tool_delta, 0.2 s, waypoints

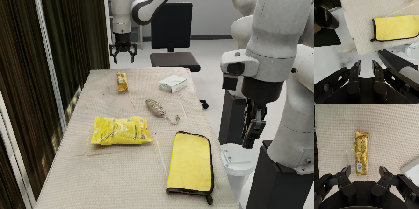R -171 499 1321, 0 100 -1, 99 0 16, 72. L 205 364 490, -4 100 1, 23 0 97, 29. Camera 641, 0 50 87, 100 0 0

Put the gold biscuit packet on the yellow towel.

R500503500500501500501 L483491500500496503499
